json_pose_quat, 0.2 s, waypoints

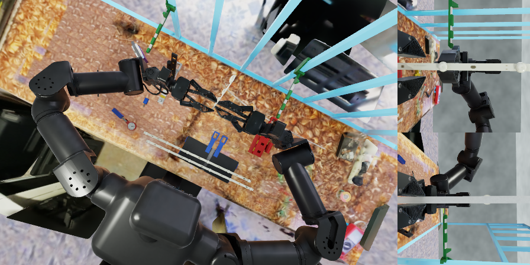R 401 11 314, -8 100 -1, 100 8 0, 11. L 398 28 266, 8 -100 1, -100 -8 0, 29. Camera 295 32 996, -1 -1 -100, 52 -86 0
{"right": {"position": [0.401, 0.011, 0.314], "rotation": [0.518, -0.482, -0.521, -0.477], "gripper": 0.011}, "left": {"position": [0.398, 0.028, 0.266], "rotation": [0.483, 0.517, -0.477, 0.521], "gripper": 0.029}}

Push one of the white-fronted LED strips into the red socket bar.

{"right": {"position": [0.401, 0.011, 0.313], "gripper": 0.000}, "left": {"position": [0.399, 0.028, 0.268], "rotation": [0.483, 0.517, -0.477, 0.522], "gripper": 0.000}}
